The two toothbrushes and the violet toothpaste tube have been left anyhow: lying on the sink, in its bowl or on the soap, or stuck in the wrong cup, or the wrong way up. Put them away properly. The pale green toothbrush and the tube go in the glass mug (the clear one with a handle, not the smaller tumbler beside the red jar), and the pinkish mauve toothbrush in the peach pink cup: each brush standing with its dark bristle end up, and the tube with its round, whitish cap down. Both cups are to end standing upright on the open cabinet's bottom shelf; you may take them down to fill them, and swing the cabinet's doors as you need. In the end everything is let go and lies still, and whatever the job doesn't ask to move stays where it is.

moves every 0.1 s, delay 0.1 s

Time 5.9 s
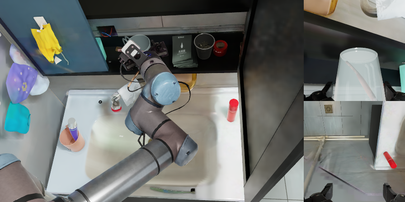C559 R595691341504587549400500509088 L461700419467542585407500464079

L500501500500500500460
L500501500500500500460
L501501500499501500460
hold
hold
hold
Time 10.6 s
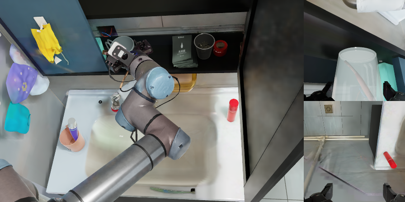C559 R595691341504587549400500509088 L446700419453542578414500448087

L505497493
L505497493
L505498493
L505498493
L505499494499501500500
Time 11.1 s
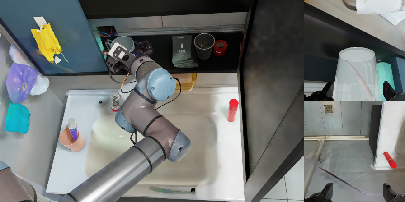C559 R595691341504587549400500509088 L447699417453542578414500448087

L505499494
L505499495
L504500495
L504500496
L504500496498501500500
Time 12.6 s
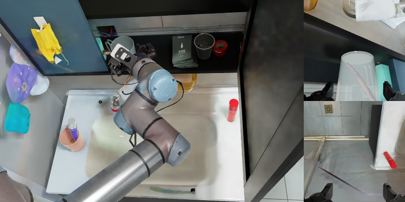C559 R595691341504587549400500509088 L449699413456546577413499451087

L502500499
L502501499
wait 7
L499500494499500499500
L498504476498500496500
L495511450497501493500
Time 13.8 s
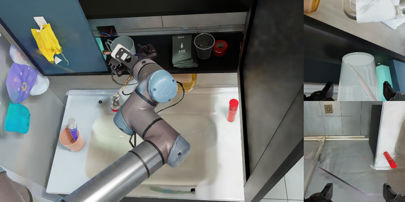C559 R595691341504587549400500509088 L450699412456546577413499451087

L488522421496500489500
L479536398494500486500
L467551384493498484500
L471544408494498488500
L463554409494497488500
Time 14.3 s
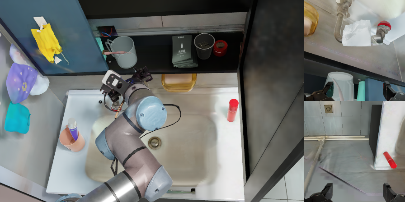C559 R595691341504587549400500509088 L445708386463556574413508451087

L460559417494496490500
L459560424495496491500
L464553440496496493500
L474538460497497495500
L484524477498498497500
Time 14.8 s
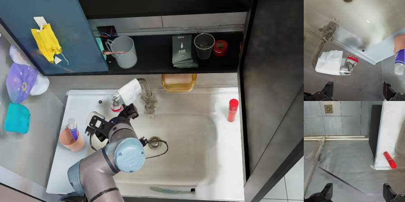C559 R595691341504587549400500509088 L433724363466563570416514447087

L492513488
L496506494
L498503497
L499501499
hold
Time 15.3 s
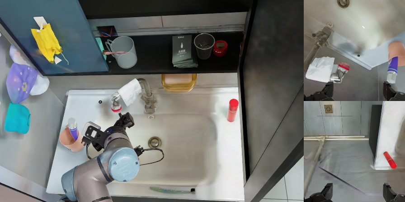C559 R595691341504587549400500509088 L432727361466564569417514446087

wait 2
L497506502500498502500
L487522508501492504500
L470545514502484508500
L447570518503475512500
L423590516504469515500
L433575511504474513500
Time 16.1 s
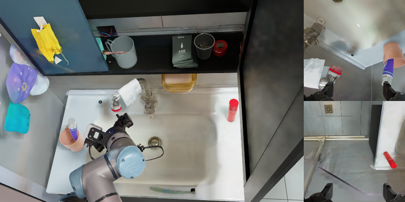C559 R595691341504587549400500509088 L422742365449559563427508432087

L418580502504473514500
L411578491504474514500
L409573484503475514500
L421560481503479512500
L444540484502486509500
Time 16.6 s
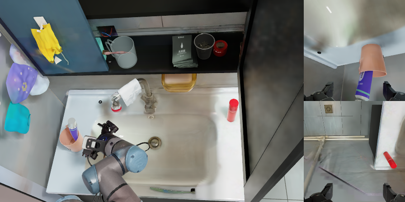C559 R595691341504587549400500509088 L399762364428549549444502417087

L465524489501491505500
L482512494501496503500
L491506497
L496502499
L498501500
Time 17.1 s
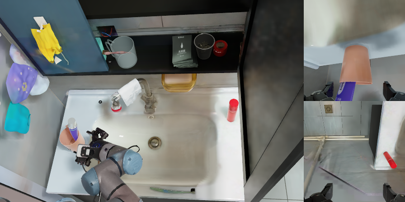C559 R595691341504587549400500509088 L390768361423545545450501413087

hold
hold
hold
hold
hold
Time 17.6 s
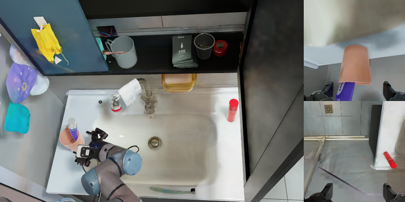C559 R595691341504587549400500509088 L390768361423545545451501413087

L499501501
L497502502
L493505505
L489507507
L486509509
L485511510
L484511510
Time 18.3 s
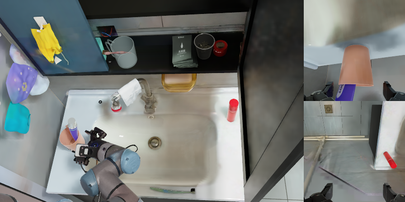C559 R595691341504587549400500509088 L388770363423545545450501413087

L484512510
L483512510499500501500
L483512511
L483511511
L483510510
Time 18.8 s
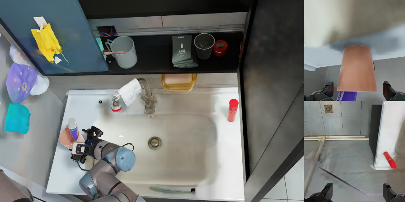C559 R595691341504587549400500509088 L383774366422545544450500413087

L484509510
L484508509
L485506509
L486505508
L489503506
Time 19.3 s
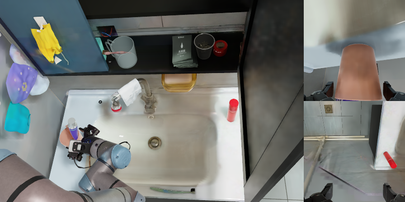C559 R595691341504587549400500509088 L378776369422545544450500413087

L490502506
L491502506
L492501505
L492501505
L492501505
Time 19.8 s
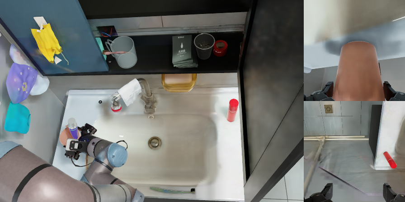C559 R595691341504587549400500509088 L375777371422545544450500413087

L492501505
L494501504
L496501503
L498501502
L499501501500501500460
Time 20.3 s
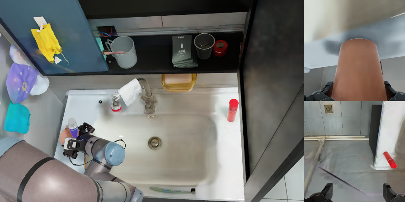C559 R595691341504587549400500509088 L373777372422545544450500413087

L500500501500501500460
L500500501500501500460
hold
L500500500500500500460
L500500500500500500460
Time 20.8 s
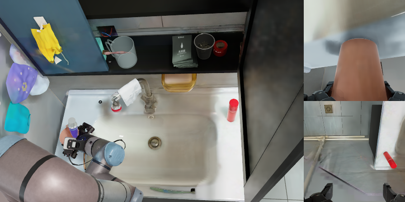C559 R595691341504587549400500509088 L373777372423545545450500414084

L500500500500500500460
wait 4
L500499500
L500497499
L500494499499499500490
L500490499499498499490
L500487499
L500486500499498499490
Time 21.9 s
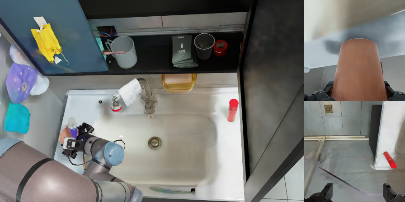C559 R595691341504587549400500509088 L373776372422545544450499413084

L500488500
L500492500
L500495501
L500497501
L500498501
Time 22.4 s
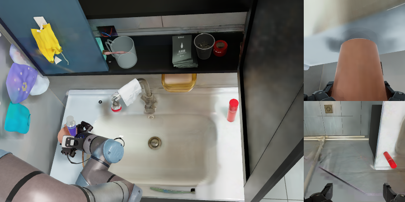C559 R595691341504587549400500509088 L373773371422546543451499413084

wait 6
L503497502
L511488506500504499490
L524475512500509499490
L539459518499515499490
L552442521499520499490
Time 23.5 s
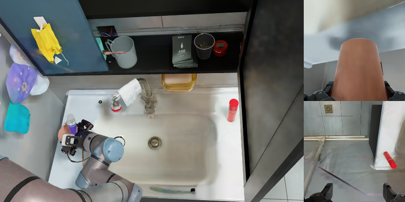C559 R595691341504587549400500509088 L376769373424546546448499415084

L563427521500525499490
L571415518500529499490
L574407512501533500490
L574403504502534501490
L569403495502535501490
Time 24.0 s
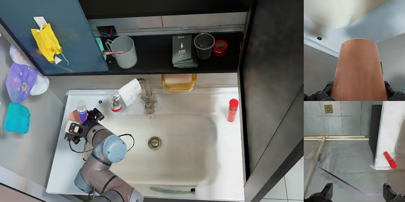C559 R595691341504587549400500509088 L398743379443547567424500435084

L561407488503534502490
L552415483503532502490
L541426480503528502490
L531440481503523502490
L522457484503517501490
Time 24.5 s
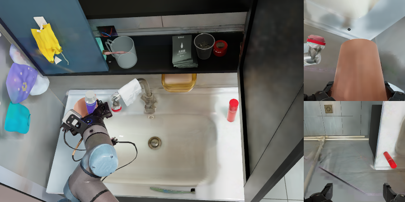C559 R595691341504587549400500509088 L412720375464544582408500460084

L513473489502511501490
L508485494501507500490
L504492497501504500490
L503496499
L502498499
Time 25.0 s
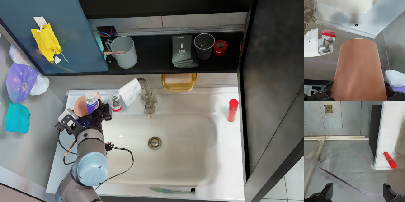C559 R595691341504587549400500509088 L415713373472542586405500469084

hold
hold
hold
hold
L506496504499501501490
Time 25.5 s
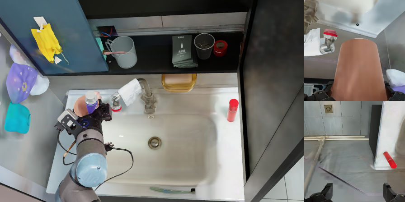C559 R595691341504587549400500509088 L416713373473542587405501470084

L525483514498504500490
L552466530497509500490
L584448548496515499490
L612437564496520499490
L595448555497517499490
L607448562498519499490
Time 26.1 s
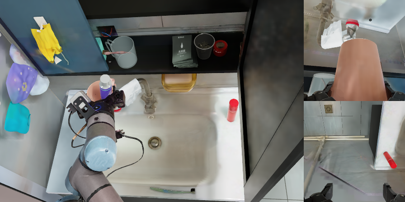C559 R595691341504587549400500509088 L437700384484545588402500482084

L610452564500520500490
L587464551500516500490
L584468549501515500490
L566476539502512500490
L546484528501508500490
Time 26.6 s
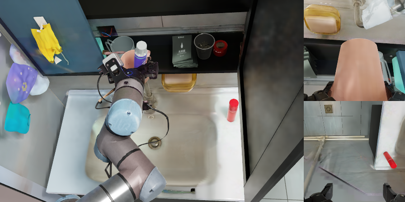C559 R595691341504587549400500509088 L466688401501545589400499501084

L529490518501505500490
L516494510
L507497506
L503498503
L501498502
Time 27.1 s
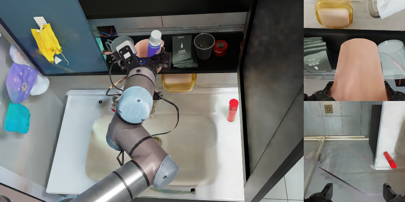C559 R595691341504587549400500509088 L472686404504545589400499504084

L500499502
hold
hold
hold
hold
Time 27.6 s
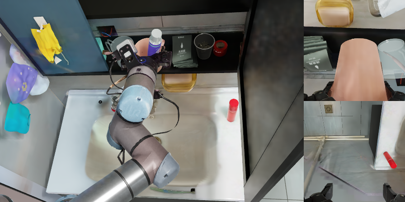C559 R595691341504587549400500509088 L472686405504545589400500504084

hold
L501501501
L501503504
L503506509
L504508513
L504507511
L504508512
L504508512
L504507512
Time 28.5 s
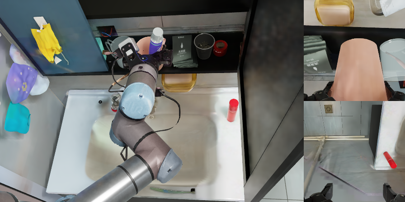C559 R595691341504587549400500509088 L473688408504545589400500504084

L504507512
L504507512
L504507511500501500490
L503506510
L503506509
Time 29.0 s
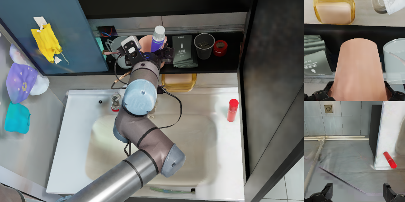C559 R595691341504587549400500509088 L474690411504545589400500505084

L503506509
L503505508
L502505507
L502504507
L502503505
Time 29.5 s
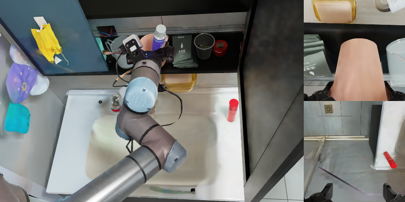C559 R595691341504587549400500509088 L475692414504545589400500505084

L502503505
L502503504
L501503504
L501503504
L501503503
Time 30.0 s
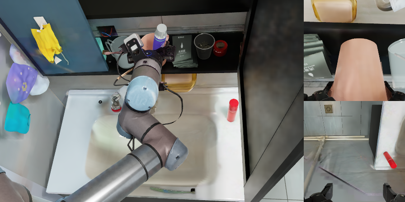C559 R595691341504587549400500509088 L475693415504545589400500505084

L501503503
L501502502
L501502502
L501503502
L501503502
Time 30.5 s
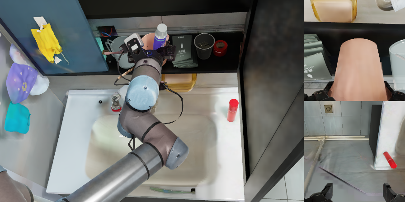C559 R595691341504587549400500509088 L475694416504545589400500505084

L501503503
L501503502
L500503502
L500503502
L500503502
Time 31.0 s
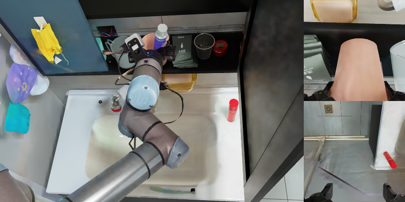C559 R595691341504587549400500509088 L476694417504545589400500505084

L500503502
L500503501
L500502500
L500502500500500500514
hold
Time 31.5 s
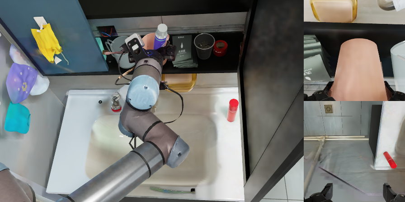C559 R595691341504587549400500509088 L476695417504545589400500505084

hold
hold
hold
hold
hold
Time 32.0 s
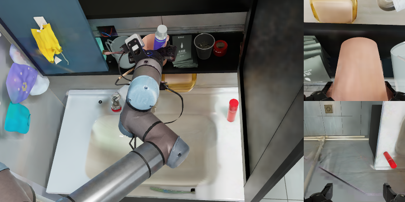C559 R595691341504587549400500509088 L475695417504545589400499505087

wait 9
L500499497
L500499495
L500498489
L500497484501501500500
L499498481504500500500
L498498479507500499500
L496499478511500499500
L495500478514500499500
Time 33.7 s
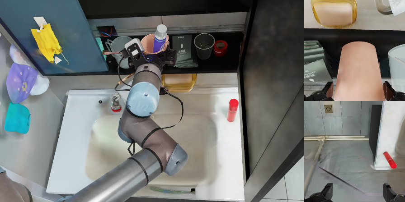C559 R595691341504587549400500509088 L475695412504542591400500505087

L495500477517500499500
L494500477518499499500
L494501477519499499500
L494502477519499499500
L493502477519499499500
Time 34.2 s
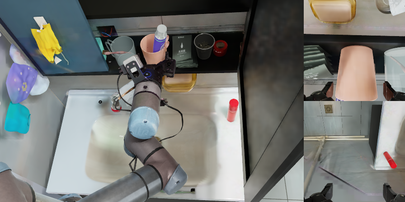C559 R595691341504587549400500509088 L474695405504524597400500504087

L493502478519499499500
L491501480518498498500
L489500482516498498500
L485499486515497496493
L483498490513497496493
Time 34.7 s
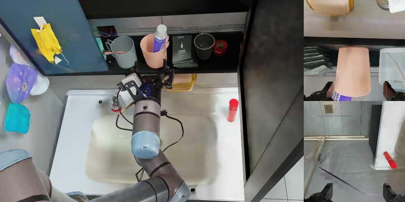C559 R595691341504587549400500509088 L471695400503506600400501503087

L480497493512496495488
L479496495511496494488
L478496497510495494488
L476496498510495493490
L476495499510495493489
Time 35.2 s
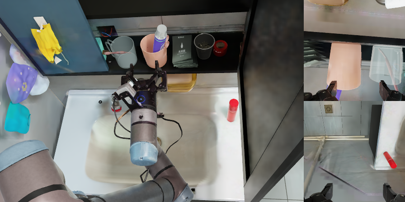C559 R595691341504587549400500509088 L465694398499494600400506499076

L476495499510495493489
L476494499510495493489
L476494499509495493490
L481496499507496494494
L482496499507497495490
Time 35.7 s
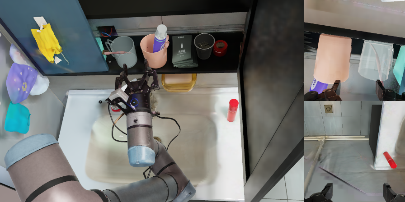C559 R595691341504587549400500509088 L459692398493484599401514495061

L484496499506497495494
L485496499506497496495
L485496499506497496490
L486497500506497496494
L486497500505497496495
